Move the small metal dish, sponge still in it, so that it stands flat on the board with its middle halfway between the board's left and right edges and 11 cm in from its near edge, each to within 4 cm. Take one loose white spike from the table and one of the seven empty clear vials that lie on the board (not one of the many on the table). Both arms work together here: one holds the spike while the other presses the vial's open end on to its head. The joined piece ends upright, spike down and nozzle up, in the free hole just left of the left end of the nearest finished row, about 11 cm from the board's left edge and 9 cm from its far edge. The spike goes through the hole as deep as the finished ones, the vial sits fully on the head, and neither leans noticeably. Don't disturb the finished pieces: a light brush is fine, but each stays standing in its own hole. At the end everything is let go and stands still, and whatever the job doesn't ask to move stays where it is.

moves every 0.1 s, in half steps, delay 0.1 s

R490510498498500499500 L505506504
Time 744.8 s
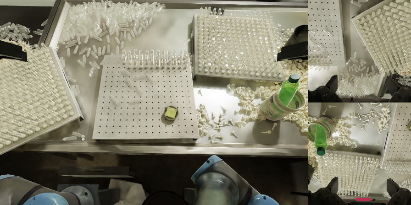C565 R593586320500587550400501498088 L411586319500587549400502498088

R481518499496500500500 L510514508
R456542496491500501500 L521530519496500500500
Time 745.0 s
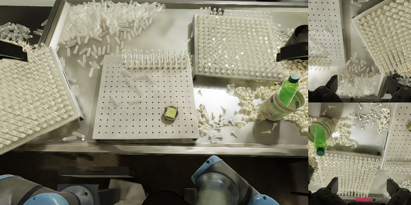C565 R592588320500587549400501498088 L412587320501587549400502498088

R441558497487500501500 L529542526493500502500
R417580494481502499500 L540556535491500501500
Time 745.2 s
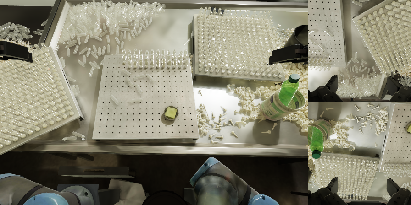C565 R587593319500589546400500498088 L414591322500588547400501498088

R408588495478502500500 L543560538491502501500
R400596494478502500500 L547564539491502501500
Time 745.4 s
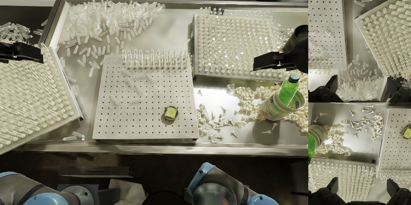C565 R578601319500592540400501499088 L418596325500589545400501498088

R404596493478500500500 L547564539491502501500
R402596493478500500500 L547566539491500501500
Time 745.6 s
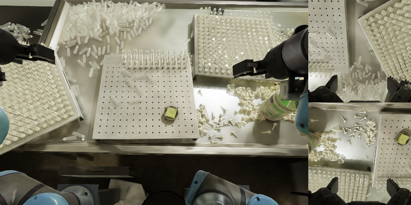C565 R569609318500594533400500499088 L423602329500591542400501499088

R402596493478500500500 L546566541489500500500
R402596493478502500500 L547566539489500500500
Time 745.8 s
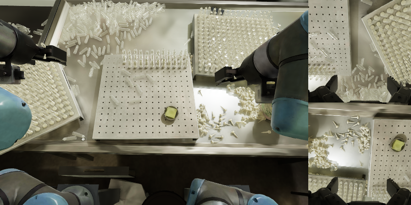C565 R558620318500597525400500499088 L428609333500592539400500499088

R402594493477502500500 L547564539491502501500
R402594493477502500500 L547564539491502501500
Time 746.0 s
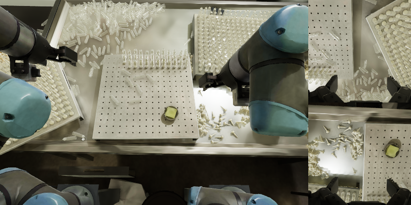C565 R551627317500598519400500500088 L431614336500593536400500499088

R400596492478500500500 L547564539491502501500
R404596493480500501500 L547566539490500498500
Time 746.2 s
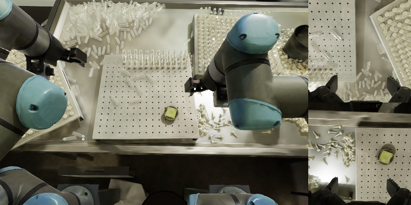C565 R542636316500599512400500500088 L435620340500594534400500500088

R409596493480502501500 L548564537492500499500
R423594494483502500500 L547566539491500501500
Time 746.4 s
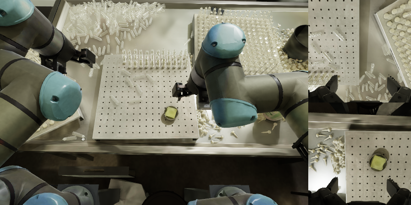C565 R534645316500600506400500500088 L439626343501595531400501500088

R436592495487502499500 L548564537491502501500
R458582497494500500500 L542560535491502501500
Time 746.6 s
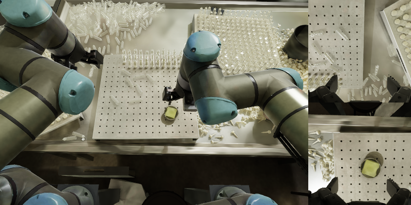C565 R527653315500600502400500501088 L444632347500596528400500500088

R471572498 L539552532492502499500
R485550499 L529536524
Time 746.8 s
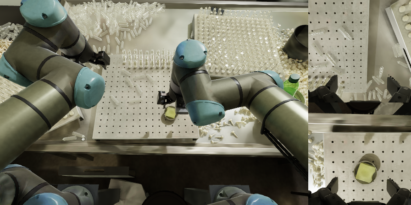C565 R525660315500600501400500501088 L447637350500597526400500501088

R490534498 L521524519
R496516500 L510510508
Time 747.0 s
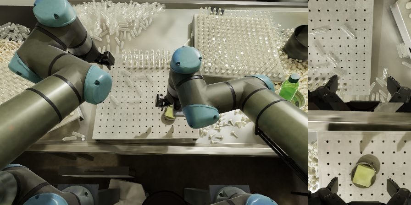C565 R524663315500600501400500501088 L449639351500597525400500501088

R498508499 L505504504
hold
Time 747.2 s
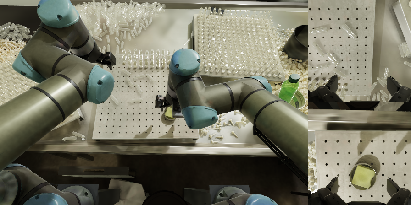C565 R523664315500600501400500501088 L450640352500597525400500501088

hold
hold
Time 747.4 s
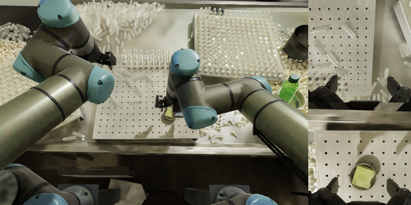C565 R523664315500600500400500501088 L450640352500597525400500501088

hold
R497508501
R497514501
R496532500
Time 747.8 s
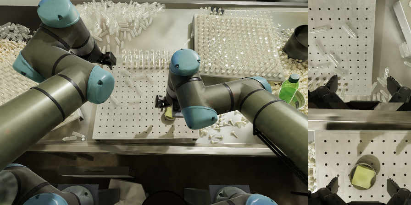C565 R523665315500600501400500501088 L450640352500597525400500501088

R496544500
R497550501
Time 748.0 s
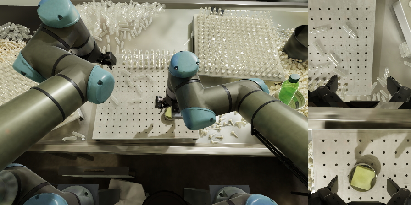C565 R523669315500600501400500501088 L450640352500597525400500501088

R497548501
R500534500
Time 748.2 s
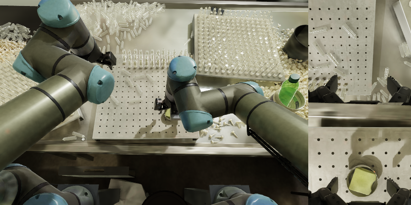C565 R523674316500600501400500501088 L450640352500597525400500501088

R501524498
R501510498
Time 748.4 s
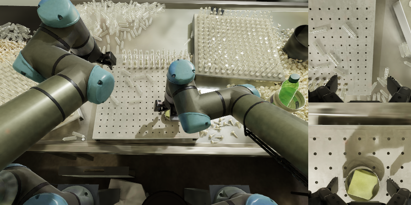C565 R523676315500600501400500501088 L450640352500597525400500501088

R500506500
hold
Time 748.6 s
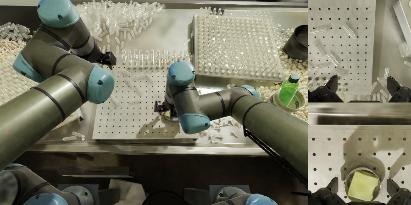C565 R523676315500600501400500501088 L450640352500597525400500501088

hold
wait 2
R500500500498500499460
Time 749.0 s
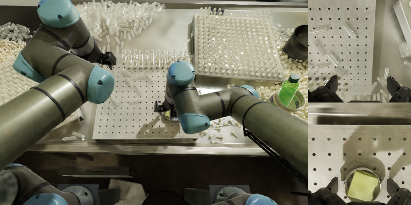C565 R523676315500600500400500501088 L450640352500597525400500501088

R500500500498500499460
R500500500498500499460
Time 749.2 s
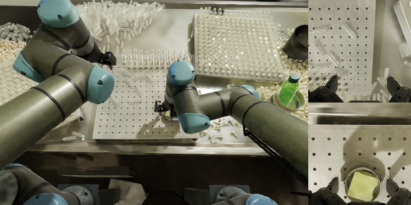C565 R523676315500600500400500501070 L450640352500597525400500501088

R500500500500500500460
R500500500500500500460
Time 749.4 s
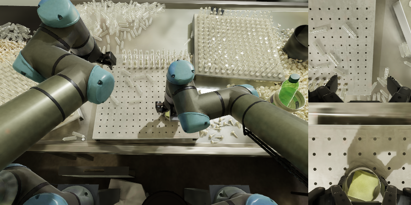C565 R523676315500600500400500501062 L450640352500597525400500501088

R500500500500500500460
R496492499500500500460
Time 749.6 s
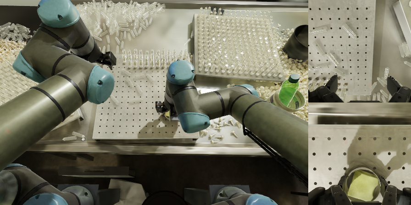C565 R523676316500600500400500501062 L450640352500597525400500501088

R494482500
R478466500
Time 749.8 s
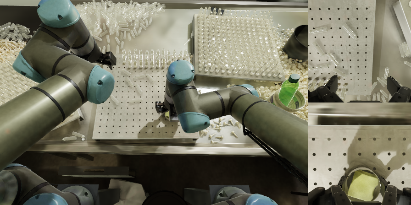C565 R522675315500600500400500501062 L450640352500597525400500501088

R467456502
R438464500
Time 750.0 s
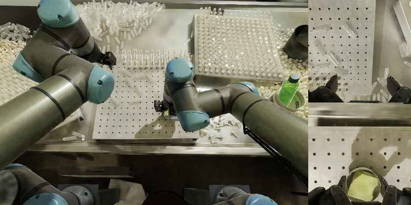C565 R518671315500600500400500501062 L450640352500597525400500501088

R420478502
R404496500
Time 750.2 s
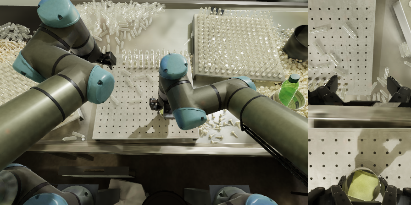C565 R512669315500600500400500501062 L450640352500597525400500501088

R406504501
R421520500
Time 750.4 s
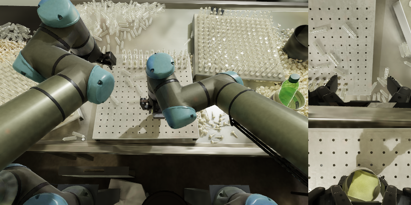C565 R504669315500600500400500501062 L450640352500597525400500501088

R438530500
R465536502
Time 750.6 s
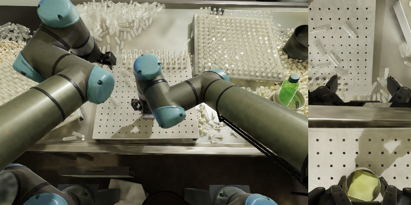C565 R498672315500600500400500501062 L450640352500597525400500501088

R480534501
R495522502
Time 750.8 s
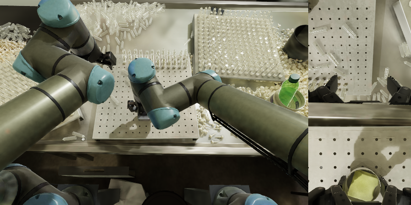C565 R495675316500600500400500501062 L450640352500597525400500501088

R496512499
hold
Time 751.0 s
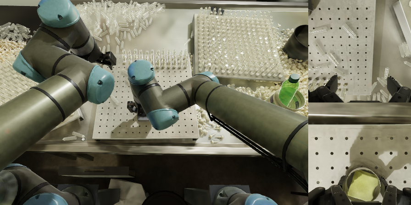C565 R495676316500600500400500501062 L450640352500597525400500501088

hold
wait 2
R500500500500500500519
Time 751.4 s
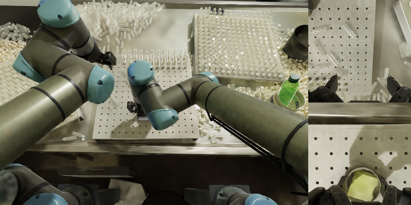C565 R495676316500600500400500501062 L450640352500597525400500501088

R500500500500500500519
R500500500500500500519
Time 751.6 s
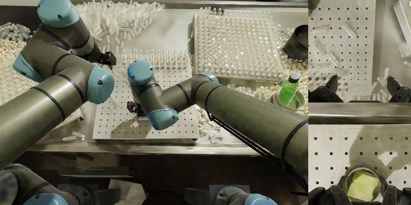C565 R495676316500600500400500501067 L450640352500597525400500501088

R500500500500500500513
R500492500
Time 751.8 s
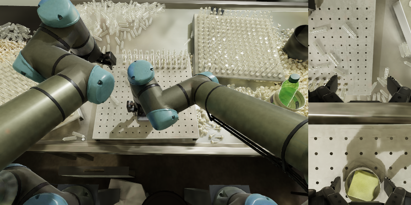C565 R495676316500600500400500501080 L450640352500597525400500501088

R500482500
R506462500
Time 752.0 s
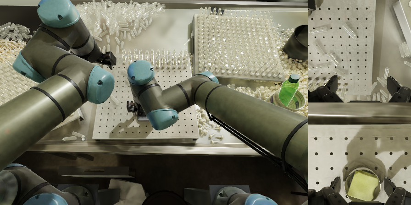C565 R495676315500600500400500501080 L450640352500597525400500501088

R510448502
R536446505500498500460
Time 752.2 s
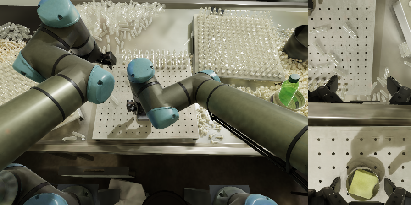C565 R496671315500600500400500501080 L450640352500597525400500501088

R557452507500498500460
R596472507500498500460 L501504498493496495460
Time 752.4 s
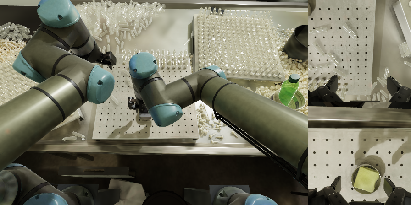C565 R501667316500600499400500500063 L450640352500597525400500501088

R616490505500498500460 L501508496488492491460
R634502508500496500476 L502520488473480481460
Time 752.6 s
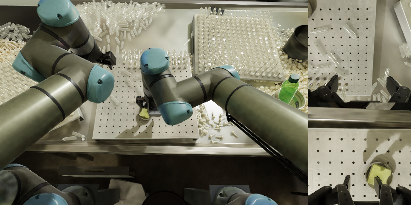C565 R511666316500600499400500500038 L450640351502598522400503499068

R635504511502496501485 L503530482464472476462
R638504510502496501500 L503538475450462468477
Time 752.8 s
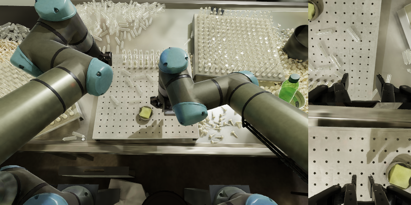C565 R523666317500600499400500498023 L451642350509599511401510490044

R636506509 L505540474444458468486
R636504509500496500500 L506542472437456470500
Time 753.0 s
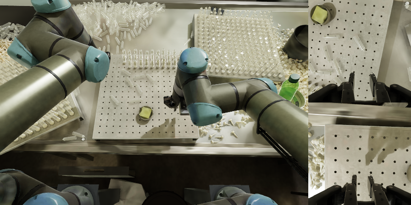C565 R536667318500600500400500497023 L451646347519598496405517475030

R636506509 L506542472433458473500
R629512509500496500500 L504542474431460478500
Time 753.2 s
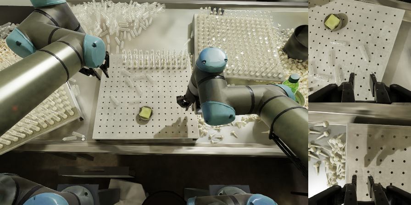C565 R548667319500600500400500496023 L452650345529593479411518459030

R622520506 L504540474430462482500
R600536506500496500500 L505546474438468487500
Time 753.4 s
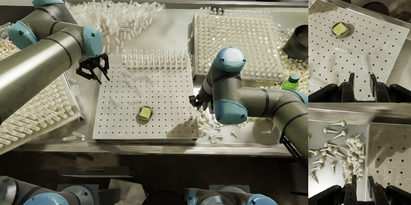C565 R560669320500600500400500495023 L452653342538585463418513445030

R586550505 L507552475446474490500
R561560504 L510556480465484495500
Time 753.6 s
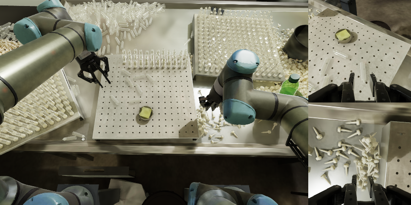C565 R568673320500600500400500494023 L453658340544576452423505436030

R549560501 L508554484478490496500
R528546500 L506542489492496499500
